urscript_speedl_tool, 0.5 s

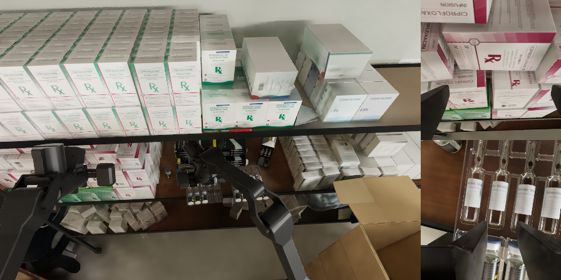R -46 783 448, -20 96 19, 96 15 24, 24. L -361 564 375, -2 65 76, 100 1 2, 86. Camera 853, 0 75 66, 100 0 0

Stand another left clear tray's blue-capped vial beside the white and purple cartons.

speedl(in_tool([-0.020, 0.014, -0.002, -0.04, -0.22, 0.10]), a=5) # right
rq_move(185) # right
speedl(in_tool([0.000, 0.000, 0.000, 0.00, 0.00, 0.00]), a=5) # left
rq_move(0) # left
